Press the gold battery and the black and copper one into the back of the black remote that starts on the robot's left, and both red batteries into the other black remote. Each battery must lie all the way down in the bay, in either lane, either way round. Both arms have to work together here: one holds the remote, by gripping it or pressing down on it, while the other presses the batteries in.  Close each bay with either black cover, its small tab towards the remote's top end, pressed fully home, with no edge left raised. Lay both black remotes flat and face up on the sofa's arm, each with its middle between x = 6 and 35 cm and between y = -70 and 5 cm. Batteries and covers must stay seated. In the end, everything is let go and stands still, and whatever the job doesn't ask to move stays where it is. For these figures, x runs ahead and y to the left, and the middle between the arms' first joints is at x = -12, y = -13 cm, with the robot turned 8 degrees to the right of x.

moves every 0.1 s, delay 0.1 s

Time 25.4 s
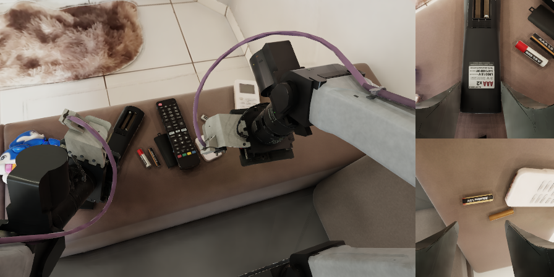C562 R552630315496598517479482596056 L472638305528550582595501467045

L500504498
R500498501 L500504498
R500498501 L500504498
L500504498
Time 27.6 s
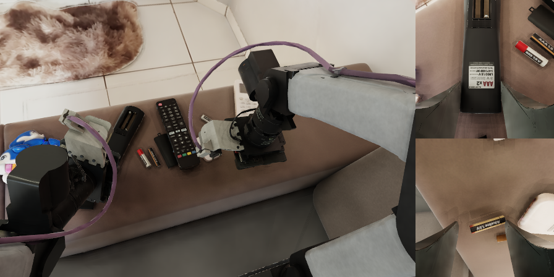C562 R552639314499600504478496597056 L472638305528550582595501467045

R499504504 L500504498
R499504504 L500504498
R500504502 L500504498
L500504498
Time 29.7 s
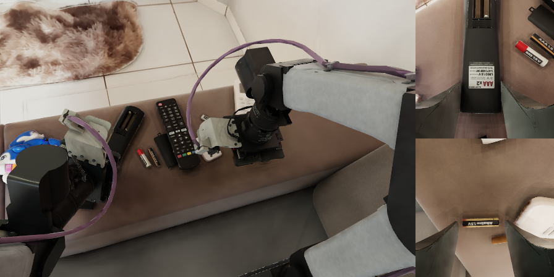C562 R551640316501600503477497597056 L472638305528550582595501467045

R498502498 L500504498
R498502497 L500504498
R499502497 L500504498
R499502498 L500504498
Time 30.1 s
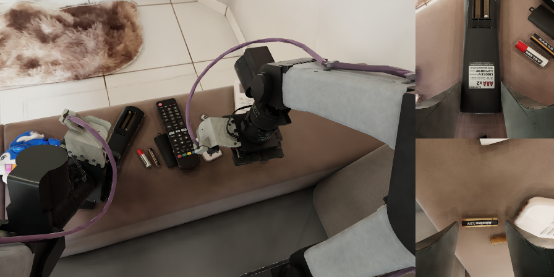C562 R551640316501600503477497597056 L472638305528550582595501467045

R500502498 L500504498
R500502499 L500504498
L500504498
L500504498
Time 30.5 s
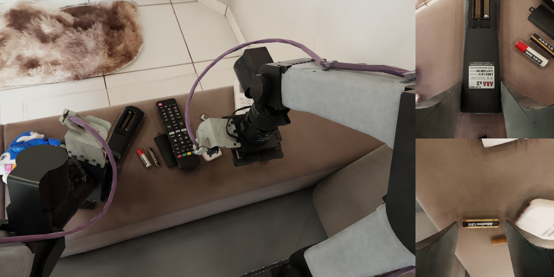C562 R551640316501600502477498597056 L472638305528550582595501467045

L500504498
L500504498
R500500499500501500474 L500504498
R500500500500501500474 L500504498
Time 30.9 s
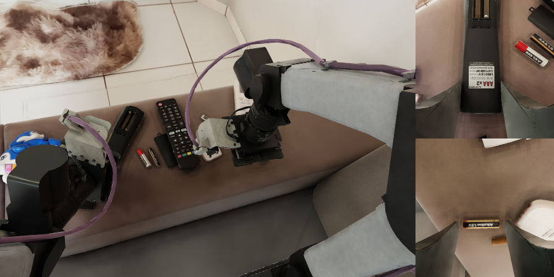C562 R551640316501600502477499597050 L472638305528550582595501467045

R500500500500500501486 L500504498
R500500500500500500488 L500504498
R500500500500500500488 L500504498
R500500500500500500488 L500504498
R499482500508500503490 L500504498
R499465501516500506490 L500504498
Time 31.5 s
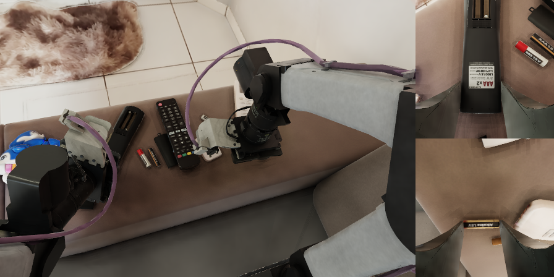C562 R551640316501600502477498597043 L472638305528550582595501467045

R489454508520503507490 L500504498
R480457513518505507490 L500504498
R473477517507508504490 L500504498
R470487524502510503490 L500504498
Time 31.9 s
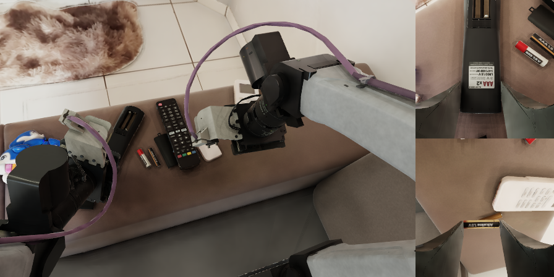C562 R546628319494598520479480596043 L472638305528550582595501467045

R469494529499512502490 L500504498
R480500518498510500490 L500504498
R478499518499510500490 L500504498
R474497520499511500490 L500504498
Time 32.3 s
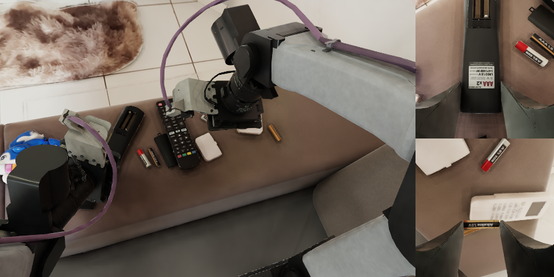C562 R536626327493598519487480597043 L472638305528550582595501467045

R467497525498511501490 L500504498
R477498518499510500490 L500504498
R475498514499510501490 L500504498
R469498511498511500490 L500504498
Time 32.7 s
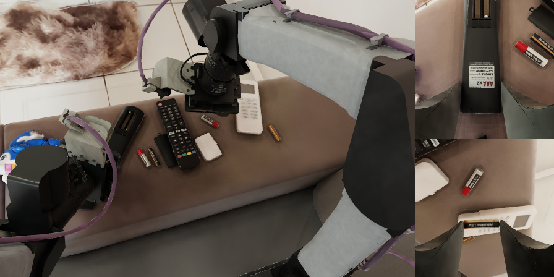C562 R526626333495599516495483599043 L472638305528550582595501467045

R461499513498511501490 L500504498
R471500510499509501490 L500504498
R472500504498510501490 L500504498
R468498501498511501490 L500504498
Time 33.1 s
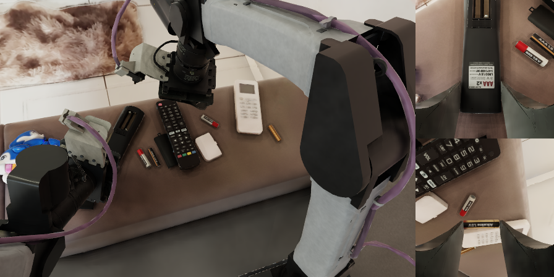C562 R516626336495599514502486599043 L472638305528550582595501467045

R458499500498511501490 L500504498
R468501499498509501490 L500504498
R469501497498510501490 L500504498
R467500495498510501490 L500504498
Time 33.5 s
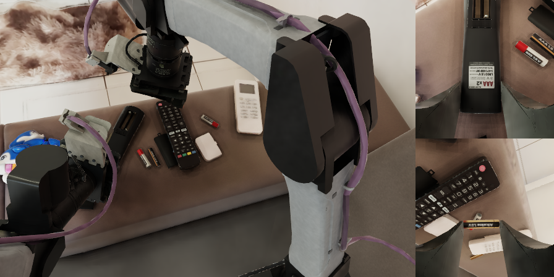C562 R503625336496599511511490599043 L472638305528550582595501467045

R458500493498510502490 L500504498
R467501493498508502490 L500504498
R468503492497509501490 L500504498
R467503493497510501490 L500504498
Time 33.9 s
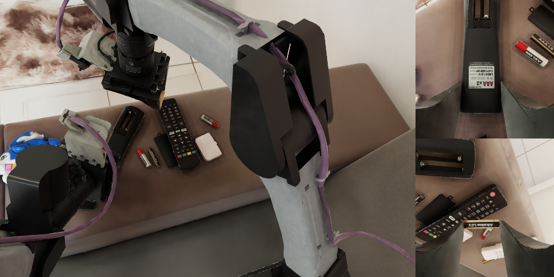C562 R492625334497600509518492598043 L472638305528550582595501467045

R464504493497510502490 L500504498
R468505492498508502490 L500504498
R477509491498506501490 L500504498
R485511491498505500490 L500504498
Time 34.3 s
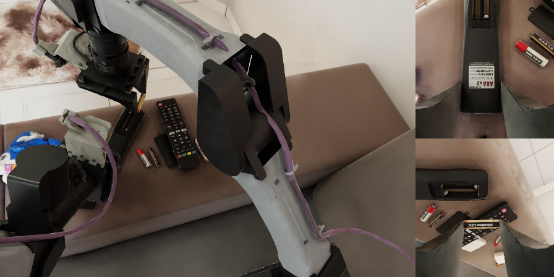C562 R482626331497600507525494597043 L472638305528550582595501467045

R490513491497504499490 L500504498
R492512492497503499490 L500504498
R493511493498502500490 L500504498
R493509493 L500504498
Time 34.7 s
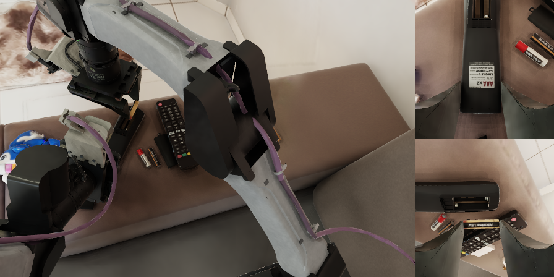C562 R479629329498600505528496596043 L472638305528550582595501467045

R494509492498501499490 L500504498
R495511492497501499490 L500504498
R495512493497501499490 L500504498
R496509495 L500504498
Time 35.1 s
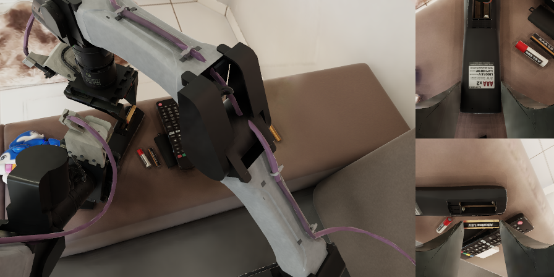C562 R477630327499600504529497596043 L472638305528550582595501467045

R496505497 L500504498
R497503498 L500504498
R497503498 L500504498
R497503498 L500504498
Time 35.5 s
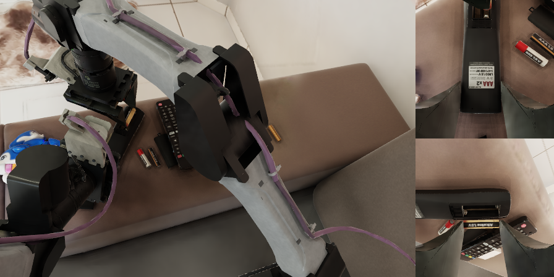C562 R477631326500600503529497596043 L472638305528550582595501467045

R498503498 L500504498
R498503499 L500504498
R499502499 L500504498
L500504498
L500504498
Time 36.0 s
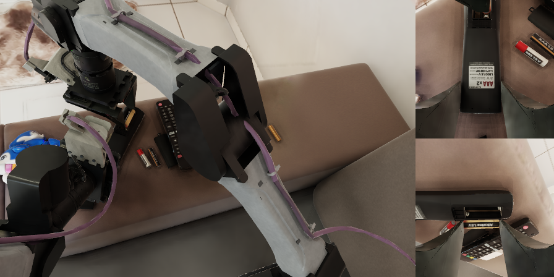C562 R477632326500600502529498596043 L472638305528550582595501467045

L500504498
L500504498
R501502502501501500490 L500504498
R503504504501502499490 L500504498
R505505504501503499490 L500504498
R506507503500502498490 L500504498
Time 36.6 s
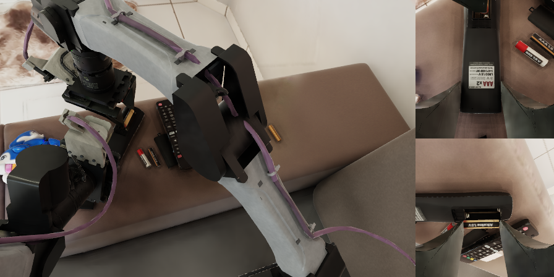C562 R476632326499600503530498595043 L472638305528550582595501467045

R507509503499502497490 L500504498
R508509502499502497490 L500504498
R507507502499501497490 L500504498
R507503502 L500504498
